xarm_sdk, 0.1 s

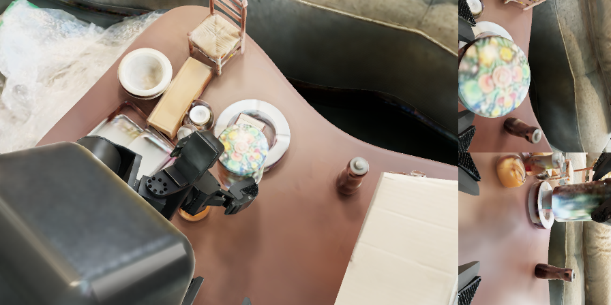R 194 -54 56, 94 8 -34, 9 -100 0, 82. L 381 26 177, 73 -24 -64, -31 -95 0, 81. Camera 86 -119 1135, 30 16 -94, 48 -88 0
right.set_servo_cartesian([194.1, -53.9, 56.0, 179.8, -70.0, 5.2])
right.set_gripper_position(850)
left.set_servo_cartesian([380.6, 25.8, 176.6, -180.0, -49.9, -18.1])
left.set_gripper_position(837)

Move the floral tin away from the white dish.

right.set_servo_cartesian([194.2, -53.6, 56.2, 179.6, -70.0, 5.4])
left.set_servo_cartesian([353.9, 13.0, 173.7, -179.9, -49.8, -21.5])
left.set_gripper_position(672)
